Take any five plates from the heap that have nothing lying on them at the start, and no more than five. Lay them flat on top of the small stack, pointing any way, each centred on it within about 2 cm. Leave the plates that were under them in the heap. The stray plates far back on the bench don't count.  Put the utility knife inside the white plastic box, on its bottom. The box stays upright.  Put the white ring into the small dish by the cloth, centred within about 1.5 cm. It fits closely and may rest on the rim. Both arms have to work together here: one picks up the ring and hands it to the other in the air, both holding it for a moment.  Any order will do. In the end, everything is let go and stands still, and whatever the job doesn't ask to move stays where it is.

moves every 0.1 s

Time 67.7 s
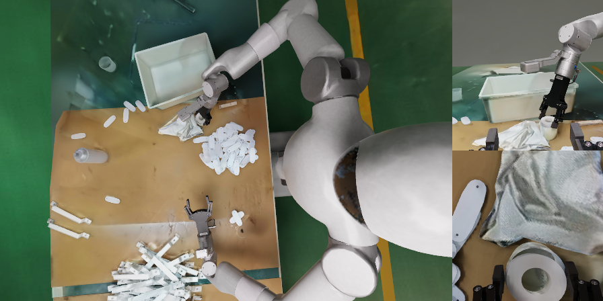C586 R475738306467591473438501579062e560654368 L479694219482482597598500518070e547656141

R498499499500500501508e495494502
R497497502
R499489500
R500482500
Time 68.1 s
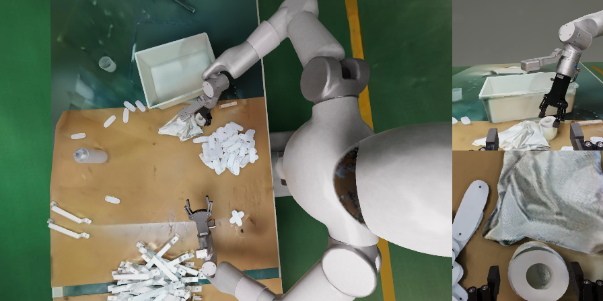C586 R476736306467591474438501579067e559652369 L479694219482482597598500518070e547656141

R503473504
R507467506
R505480506
R501494503
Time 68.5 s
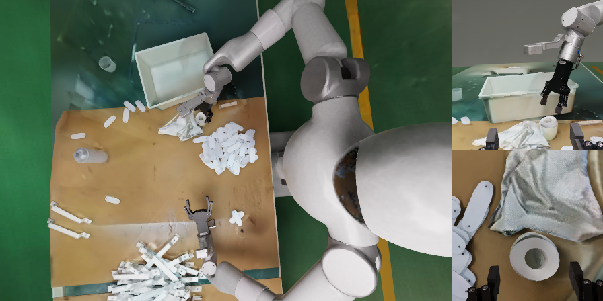C586 R477726308466590474439500579067e561645372 L479694219482482597598500518070e547656141

hold
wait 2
R511501504500503499500
R522503508500506499500
R529506512501507499493
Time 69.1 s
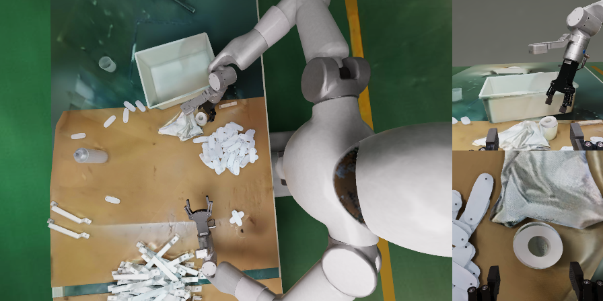C586 R482726309465590475444501583066e564641374 L479694219482482597598500518070e547656141

R532507514501508499493
R532507514501508499491
R533508515502507498494
R532507515502507498491
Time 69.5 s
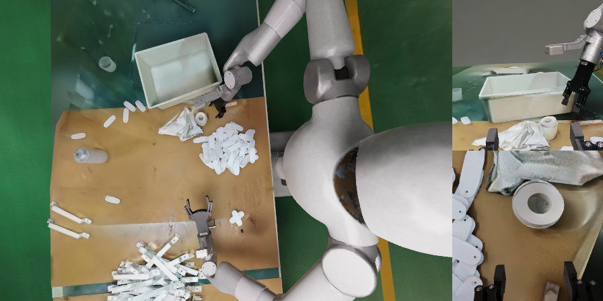C586 R494728314462590480454500589055e567627376 L479694219482482597598500518070e547656141

R532507516501508498494
R531507518501508498491
R530506519502507498494
R519504512501504499500
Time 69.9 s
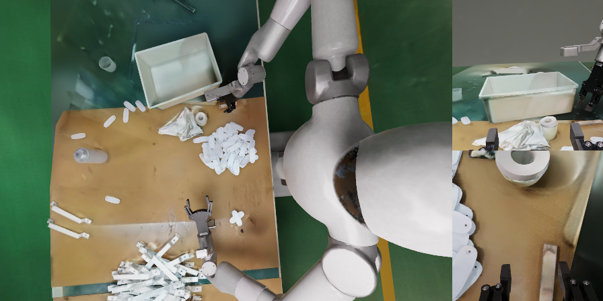C586 R504730320461591485464500593045e565614376 L479694219482482597598500518070e547656141

R515503511501504499494
R515503512500505499495
R516504513501504499500
R510503509
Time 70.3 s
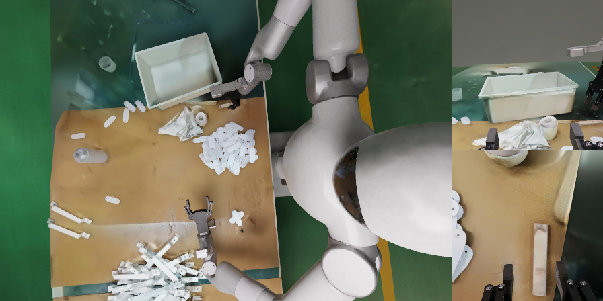C586 R510731325461591488470500595040e564609375 L479694219482482597598500518070e547656141

R508502506500502499500
R507501507500503500500
R508501507
R507501506500502499500
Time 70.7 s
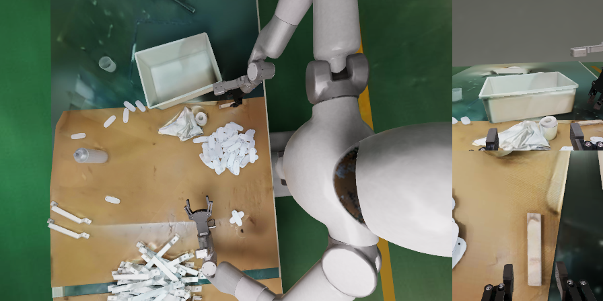C586 R512732327460591489473500596040e564606374 L479694219482482597598500518070e547656141

R506501505
R505501505500502500500
R505501505
R505501504500502500500
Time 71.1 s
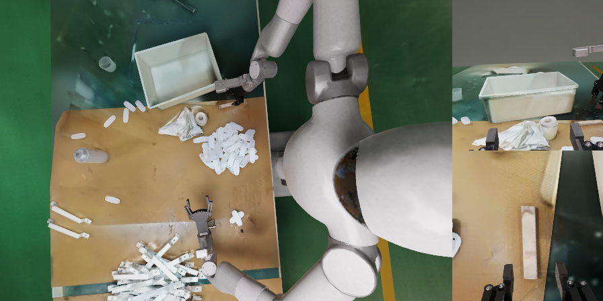C586 R514732329460591490476500597040e563605374 L479694219482482597598500518070e547656141

R503501502
R502501501
hold
hold
R497511498
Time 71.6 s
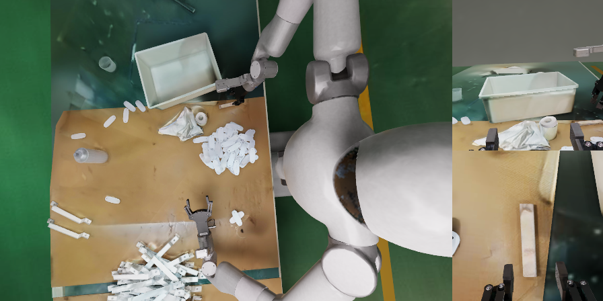C586 R514733329460591490476500597040e564606374 L479694219482482597598500518070e547656141

R495521496
R493527494
R494528495
R496524496
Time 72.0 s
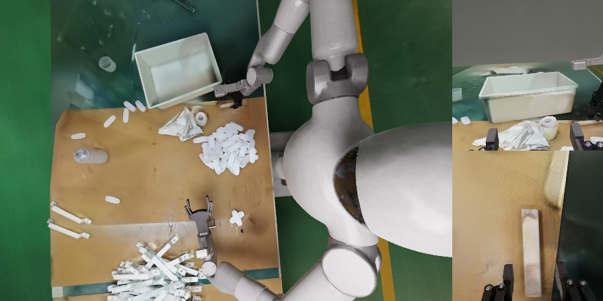C586 R512743328460591490476500597040e566619377 L479694219482482597598500518070e547656141

R497520497
R498513499
R499507500
R499503500500500500468
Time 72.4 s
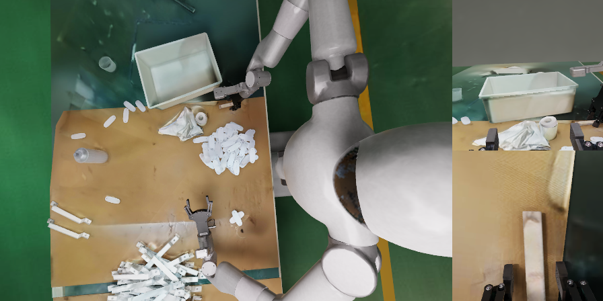C586 R512747327460591490477500597035e568626377 L479694219482482597598500518070e547656141

R500501500500500500468
R499500500500500500480
R499500501500500500492
R499500501500500500492
R499500501500500500492
R501488500
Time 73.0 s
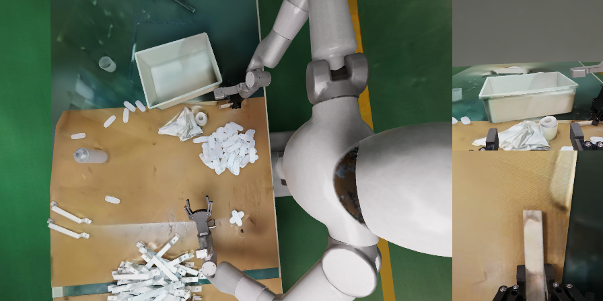C586 R512747327461591490477501597017e568624376 L479694219482482597598500518070e547656141

R502477499
R503461498501500498490
R504450498502500496490
R495444502503498496490
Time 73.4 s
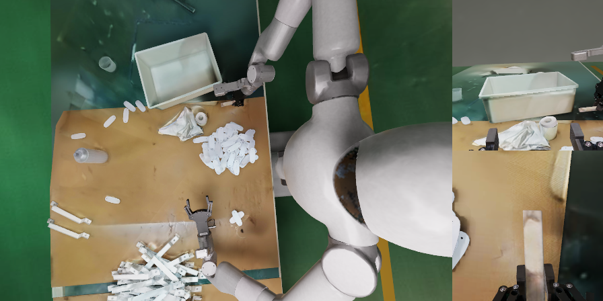C586 R515731326466594490478502598017e565607374 L479694219482482597598500518070e547656141

R490444506503498495490
R481446510503499495490
R476448513504499496490
R482469508e515486495
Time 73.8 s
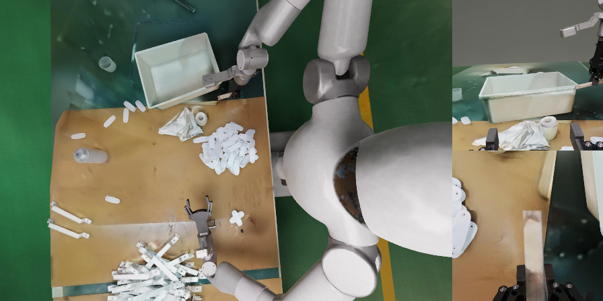C586 R511712329476597493477501597017e567588368 L479694219482482597598500518070e547656141

R489488505e510501502
R496498499
R497499500
hold
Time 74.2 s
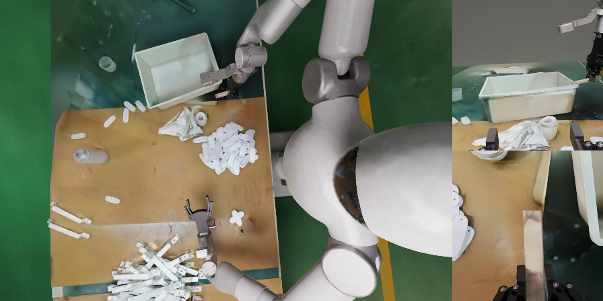C586 R509710329475597494477500597017e569588369 L479694219482482597598500518070e547656141

R498499501
R498499501
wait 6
R489501506500500501490
R478501513499499502490
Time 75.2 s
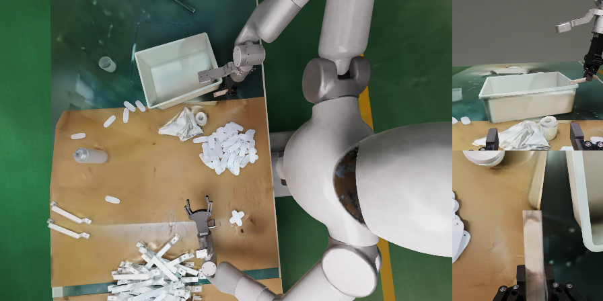C586 R506710331473596493476500597017e569590369 L479694219482482597598500518070e547656141

R473501515
R473501516500500502490e505525511
R472501515499499503490e506528512
R469499512498499504490
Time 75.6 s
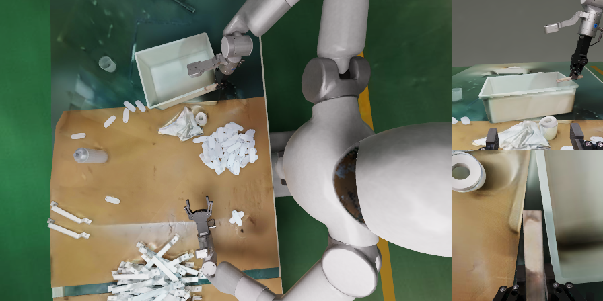C586 R495711338471595493474500597017e570598373 L479694219482482597598500518070e547656141

R470500515499500503490
R471501514498499502490
R473502515498499502490
R473502515
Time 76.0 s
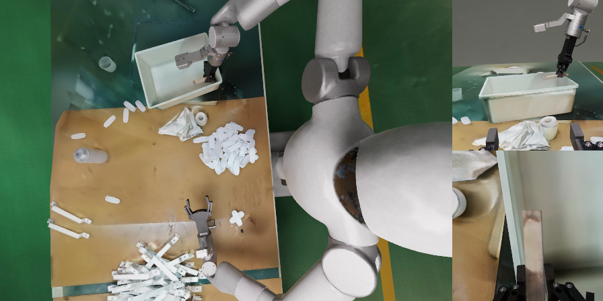C586 R483711345468594491473500596017e568606375 L479694219482482597598500518070e547656141

R473502515499500502490
R472502513498499503490
R473503514
R473504514498500502490
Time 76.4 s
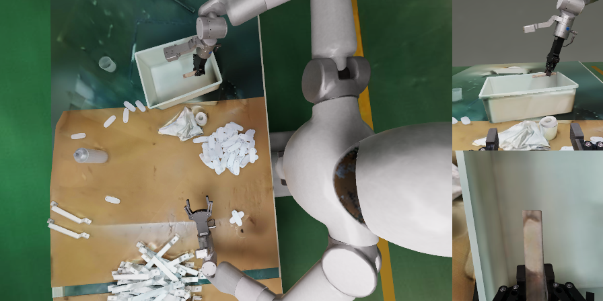C586 R472711353466593490471499596017e566619376 L479694219482482597598500518070e547656141

R472506512498500503490
R471506512498500503490
R471508509497500503490
R471510510497499503490
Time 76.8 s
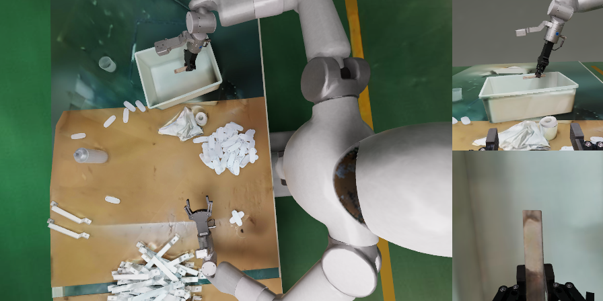C586 R462715360463592489470499595017e563635375 L479694219482482597598500518070e547656141

R476517507497499502490
R478521506498500502490
R486526502
R491528499
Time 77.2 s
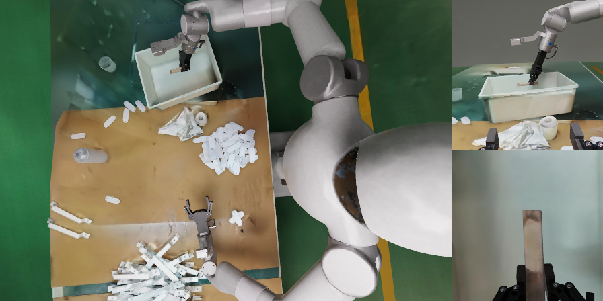C586 R455725363462592488469500595017e558644371 L479694219482482597598500518070e547656141

R497531498
R499532497
R500533497
R500534498
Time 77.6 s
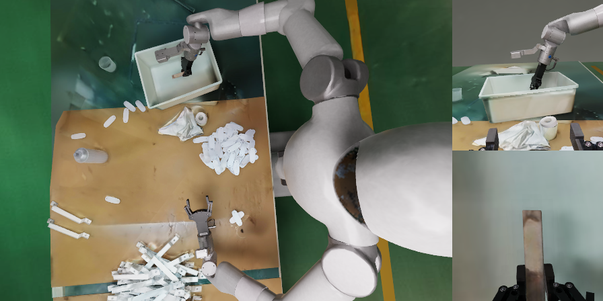C586 R454738363462591488469500595017e555650369 L479694219482482597598500518070e547656141

R500528498
R500523497
R499514497
R500507497
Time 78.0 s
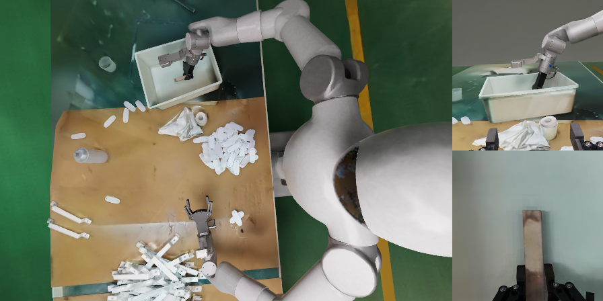C586 R454746363462592487469500595017e554654366 L479694219482482597598500518070e547656141

R499502498500500501521
R499501499500500501521
R500500498499500500516
R500499497
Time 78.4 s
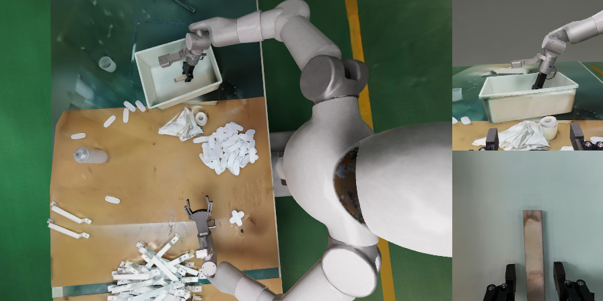C586 R454746363461591488469500595036e554654366 L479694219482482597598500518070e547656141

R500490498500500500505
R499480499500500500505
R499466500500500501513
R499456500500500501510
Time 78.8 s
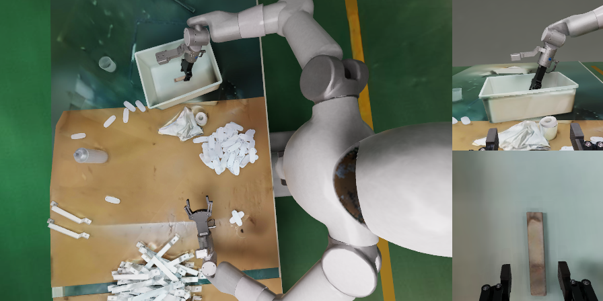C586 R454736362462591487470501595047e555650369 L479694219482482597598500518070e547656141

R500450502501500500516
R500449502501500500511
R497449501500499502516e507483507
R497451500500499502511e506484506
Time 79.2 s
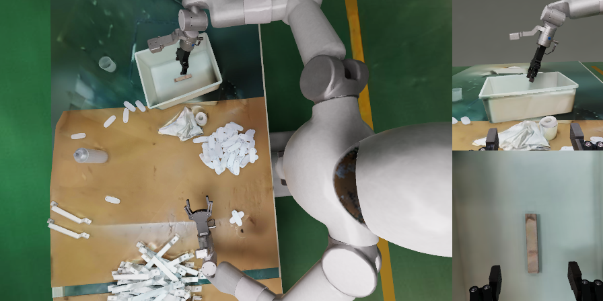C586 R454716363462591487470500595066e558642372 L479694219482482597598500518070e547656141

R500474500500500500506
R499491500
hold
hold
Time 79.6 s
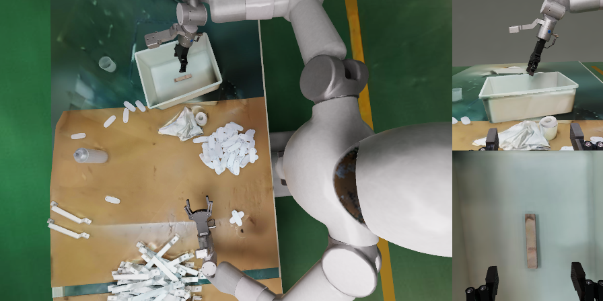C586 R454711363461591487470500595070e559640373 L479694219482482597598500518070e547656141

hold
hold
hold
hold
